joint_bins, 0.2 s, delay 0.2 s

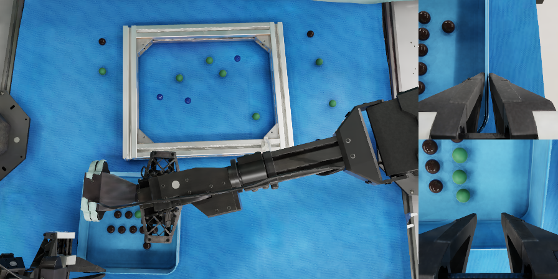R joints 13 42 -30 -2 70 15, -120 85 79, 1 15 -99, 100 -2 0, 22. L joints -65 8 44 -104 -44 54, -258 193 62, 0 -73 -68, -100 0 0, 3. Camera -159 11 791, 21 -3 -98, 2 -100 3

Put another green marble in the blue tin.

118 122 139 128 122 124 114 128 128 128 128 128 128 0
